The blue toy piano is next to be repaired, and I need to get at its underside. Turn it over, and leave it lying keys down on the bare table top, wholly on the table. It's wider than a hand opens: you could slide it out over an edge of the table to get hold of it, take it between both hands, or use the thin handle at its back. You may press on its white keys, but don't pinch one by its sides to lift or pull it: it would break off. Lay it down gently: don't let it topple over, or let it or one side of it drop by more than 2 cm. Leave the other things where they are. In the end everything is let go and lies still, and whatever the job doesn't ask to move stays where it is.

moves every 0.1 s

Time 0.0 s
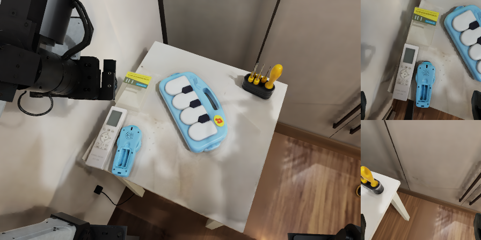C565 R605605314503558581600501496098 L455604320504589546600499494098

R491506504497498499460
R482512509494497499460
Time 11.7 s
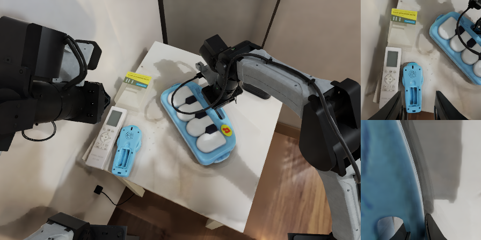C565 R525675344487599508585506552011 L460611314522582552597489477031

R484424500519487531490 L528502495515521486500
R481422502521487533490 L529501496515521486500
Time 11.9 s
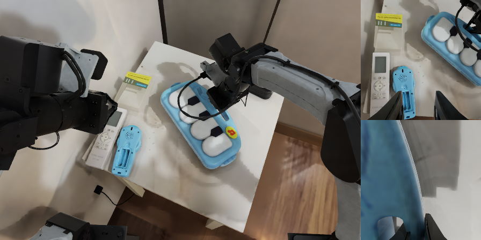C565 R525670342480597511582511556011 L463612313530579553594486469031

R480426498521487533490 L528500495516521486500
R479430493520486532490 L528500495516521486500
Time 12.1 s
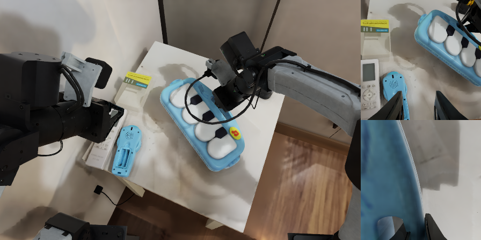C565 R525664340468593516577516561011 L466614311539574555590482460031

R479432489519486532490 L528499494516521486500
R478431488519485533490 L528498494516522486500
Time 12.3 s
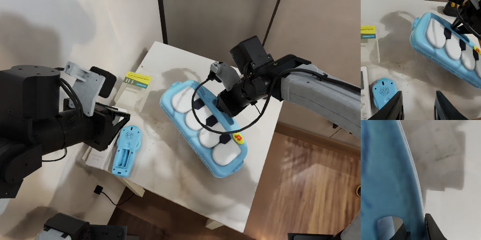C565 R525659334455588518570522568011 L470617309551567554583478449031

R478429488520486534490 L528497493517522486500
R477427487521486535490 L527497492517522486500
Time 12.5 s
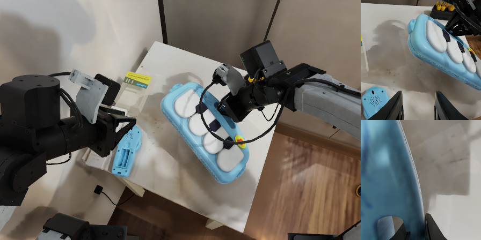C565 R524655330445582519563525573011 L473618307560561553577476441031

R477427484521485535490 L527496491518522486500
R477426482521485535490 L526495491518522486500
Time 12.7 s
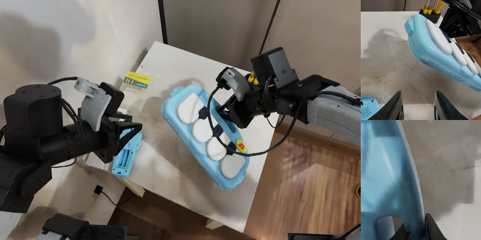C565 R523650325435574520556528578011 L476620306568554550570475432031

R477426481521485535490 L526495491518523485500
R478426480521485535490 L525494490518523485500
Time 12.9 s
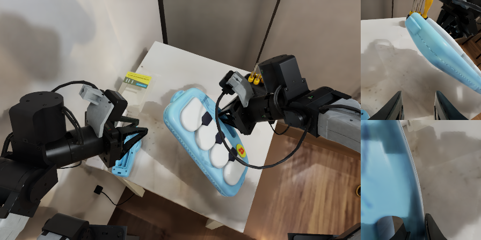C565 R521646321427565520548529583011 L480622304575546546561475425031

R478426479521484535490 L524493489519523485500
R479426477521484535490 L524491488520523485500
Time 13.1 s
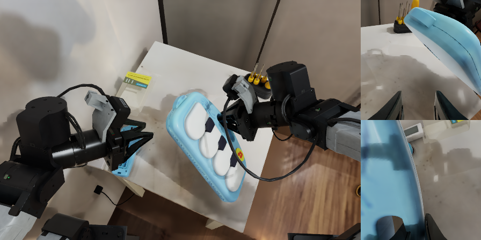C565 R520642317419555519540529587011 L483624303582539541552476418031

R480427476521484535490 L523490488520523485500
R481427474520484535490 L522489488520523485500
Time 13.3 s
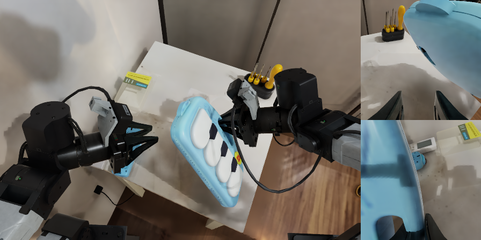C565 R519640314414547518533528590011 L485624302587533537545478414031

R482428474520485534490 L522489488520523485500
R483430474520485533490 L520490489519522486500
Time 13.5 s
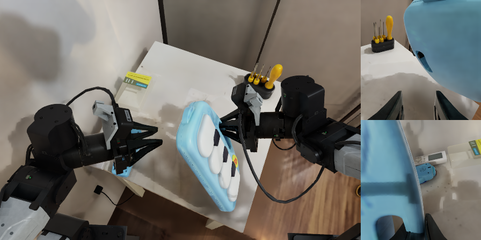C565 R517636310408536515526526593011 L488624300592524530535482408031

R486435479518487528490 L515490491516518489500
R489438482517488526490 L513488490515516490500
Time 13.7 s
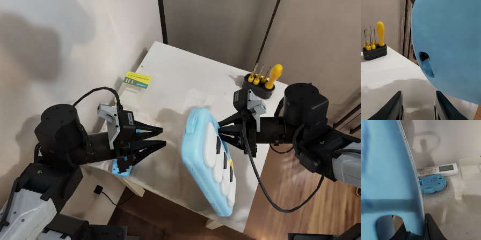C565 R515634306404526511518524595011 L490625300595518524527485405031

R492440485517490524490 L513488490513514490500
R493445484516491523490 L512491489511514491500
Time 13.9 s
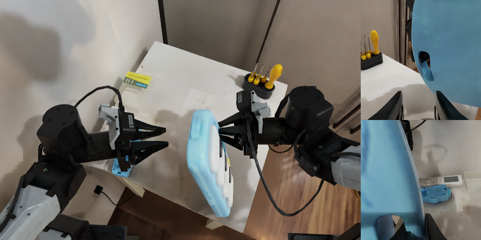C565 R514630305402518509512520597011 L491624300597513519521490403031

R494450486514492520490 L510493491509511493500
R496454488512493519490 L508492492508509494500
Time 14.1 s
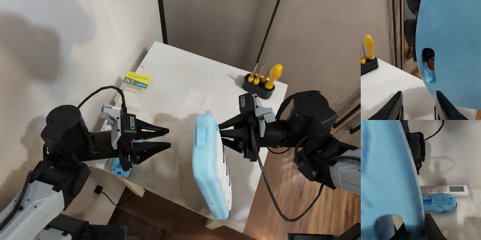C565 R513626301401509505506516599011 L493624299599509514515493401031

R497458491511494517490 L508493491507508495500
R497463492510494516490 L508496492505508495500
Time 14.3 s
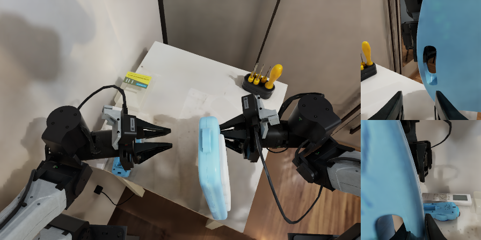C565 R512624300400505503503513599011 L494623298599507512512495401031

R497467493509495514490 L506498493504507496500
R498468494509496514490 L506498493503505497500
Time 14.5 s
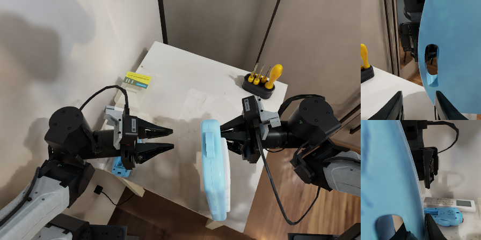C565 R512623299400501499499510599011 L495623298599505509509497401031

R499468494509497513490 L505497493503504498500
R500470497507498512490 L505498494502504498500
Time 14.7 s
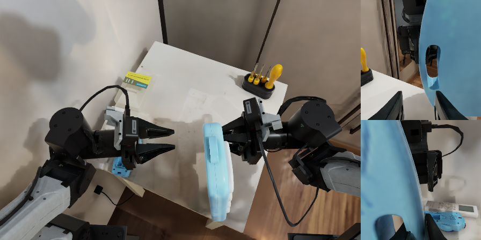C565 R512622297400497496496508600011 L496623298600503508508499400031

R500472500505500510490 L503500496
R500474502504501508490 L502501496
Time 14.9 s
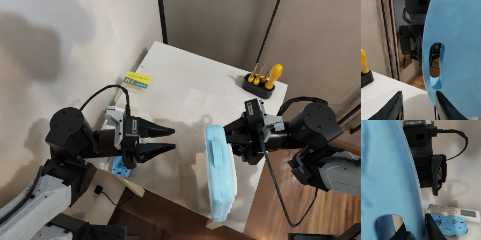C565 R512621297400495494494506600011 L496622298600503508508499400031

R500477503503502507490 L502501495
R500478503502502506490 L501501495
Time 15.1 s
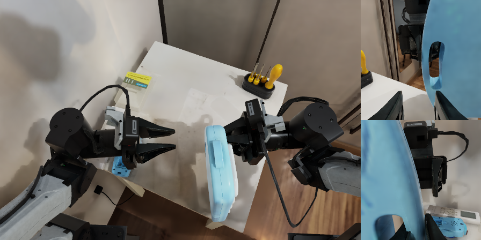C565 R512621297400495494494505600011 L496622297600503507507499400031

R500479504502502506490 L501502496
R500481504502502505490 L501501497
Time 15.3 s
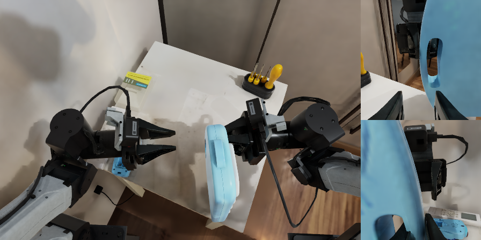C565 R512620296400493494494505600011 L496623297600502506506499400031

R500483504502502505490
R500486505502502504490
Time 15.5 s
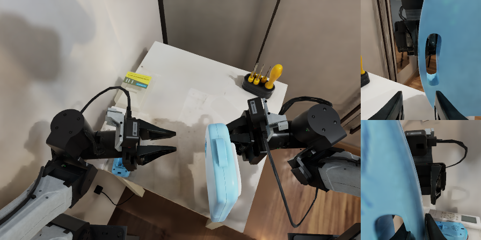C565 R512618296401492494494505600011 L496623296600502505505499400031

R499488505502502503490
R499492504502502502490
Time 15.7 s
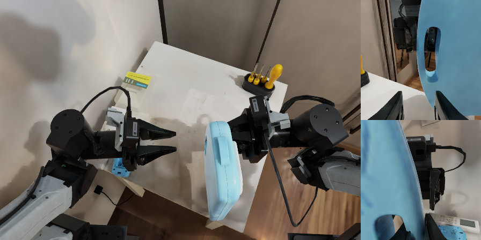C565 R512617297401490494494504600011 L496623296600502505505499400031

R500496503
hold
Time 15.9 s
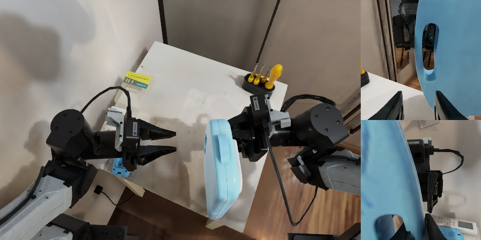C565 R511616297401489495495503600011 L496623296600502505505499400031

hold
hold
L504499502499500501500
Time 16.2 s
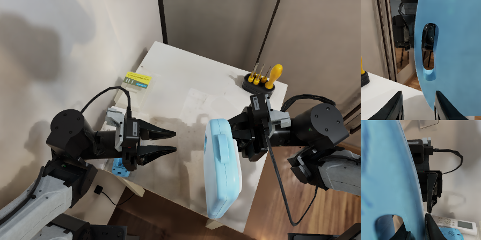C565 R511616298401489496495503600011 L496623296600502505505499400031

L508498503
L513497506
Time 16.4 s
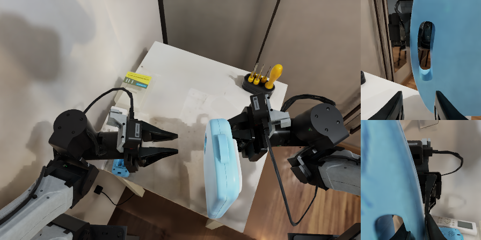C565 R511616298401489496495503600011 L498623295600503503503497400031

L516494509499498501500
L517492511500497501500
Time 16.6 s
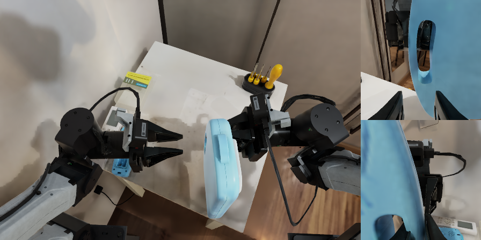C565 R511616298401489496495503600011 L500624295600504502502496400031

L517491512501496501500
L515493512501496500500
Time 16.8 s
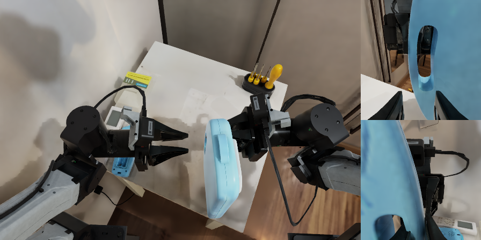C565 R511616298401489496495503600011 L503623296600504502502496400031

L514494511501496500500
L512494510501496500500
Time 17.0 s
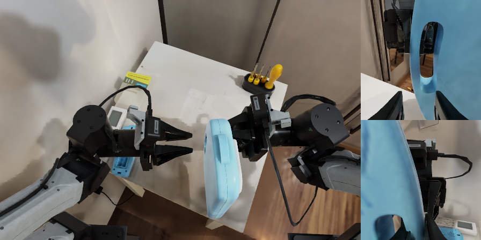C565 R511615297401489496495503600011 L505624296600505502502494400031

L512490510502496499500
L512489510503497499500
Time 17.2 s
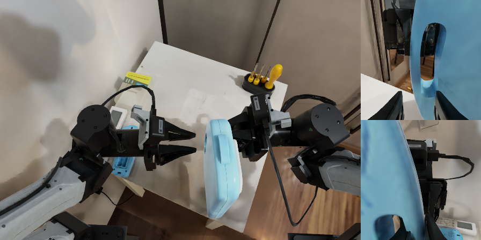C565 R511615297401489496495503600011 L507624296600506502503494400031

L512491510503497499500
L512491509503497498500
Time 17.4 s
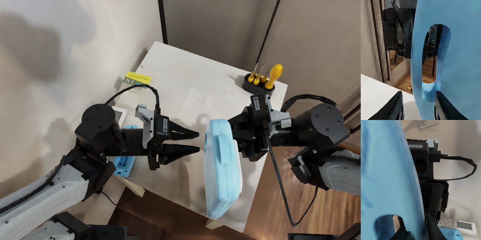C565 R511615297401489496495502600011 L508624296600506502503494400031

L512490509503497498500
L513489509504497498500
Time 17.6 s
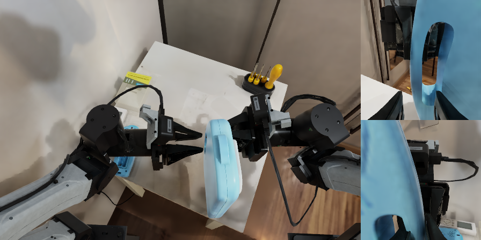C565 R511615298401489496495503600011 L510625296600506502503493400031

L513488509504497498500
L513489508504497498500
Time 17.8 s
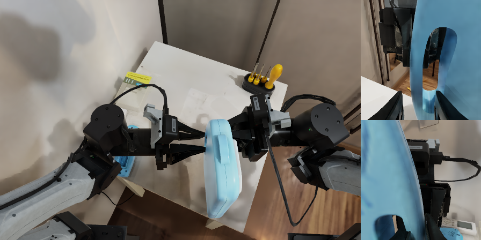C565 R511615298401489496495503600011 L512625297600507502503494400031

L511491507504497498500
L508490507503497498500
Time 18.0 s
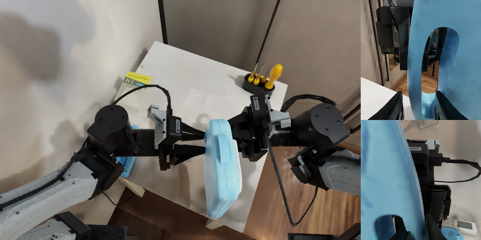C565 R511615298401489496495503600011 L514625296600507502503494400031

L508490507503497497500
L508491506504497497500
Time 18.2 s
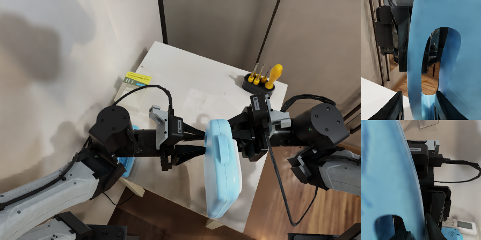C565 R511615298401489496495503600011 L514625296600507503503494400031

L508491505504497497500
L507491505503497498500
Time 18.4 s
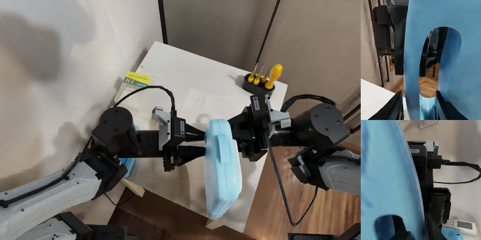C565 R511615298401489496495503600011 L516625296600506503503494400031

L506492505503497498500
L505493505503498498500
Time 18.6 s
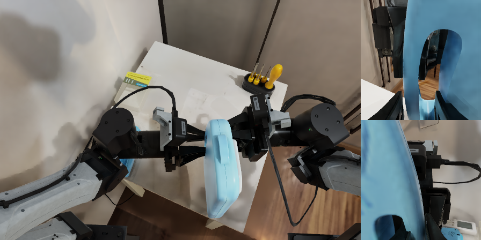C565 R511615298401489496495503600011 L516625296600506504504495400031

L504493505502498498500
L503492505502498498500
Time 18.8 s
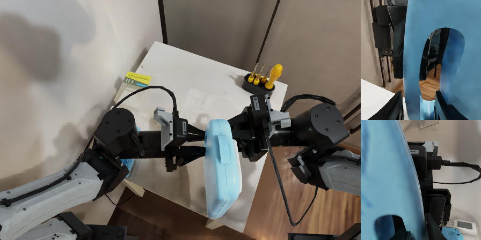C565 R511616297401489496495503600011 L516626296600506504504495400031

L502492505502499498500
L502492504503499498500
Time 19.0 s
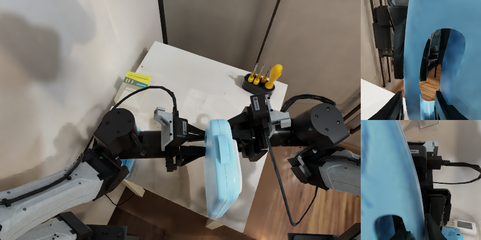C565 R511616297401489496495503600011 L516626296600506504504494400031

L502492504503499498500
L502492504502499498500
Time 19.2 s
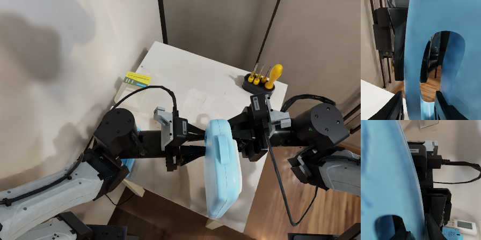C565 R511616297401489496495503600011 L517625296600505504504495400031

L502493504
L501495503
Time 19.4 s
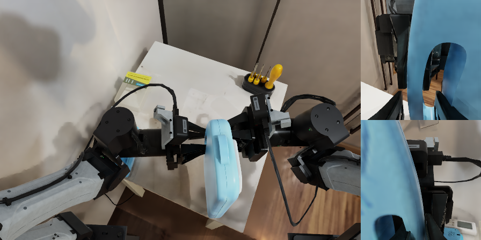C565 R511616297401489496495503600011 L517624297600504504505496400031

L500498501
L500500501
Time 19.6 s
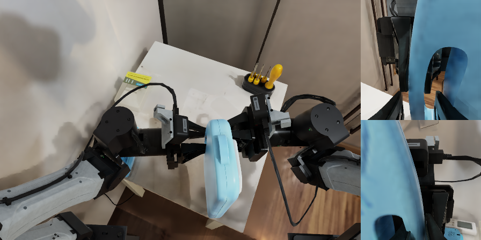C565 R511616297401489496495503600011 L517623297600504505505497400031

hold
L500501500500500501469
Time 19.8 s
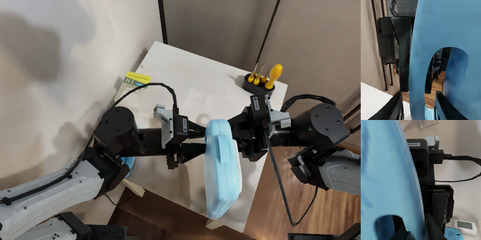C565 R511616297401489496495503600011 L517623297600504505505497400031

L500500500500500500469
L500501500500500500488
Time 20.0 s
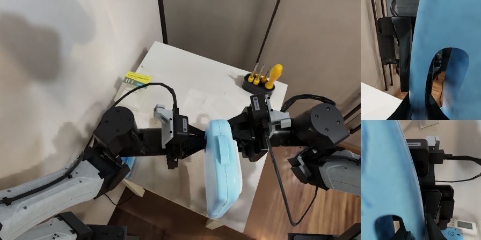C565 R511616297401490495495503600011 L517623297600504505505496400011

L500501500500500500490
L500501500500500500490
L500501500500500500490
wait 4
R500500500500500500519
R500500500500500500519
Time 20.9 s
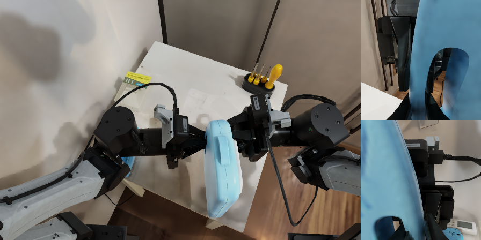C565 R511615298401489496495503600013 L517623297600504505505497400011

R500500500500500500516
R499505500 L499494498
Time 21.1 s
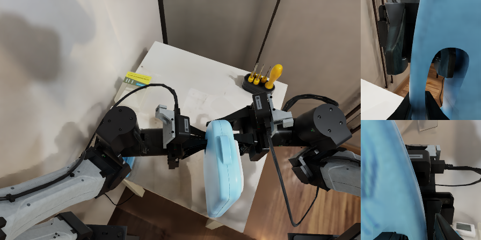C565 R512614298401488496496503600028 L517625298600506505505496400011

R499505500 L499493498
R499505500 L499493498
R504506500 L499493498
R509506500 L499494498
R520508500 L499494499
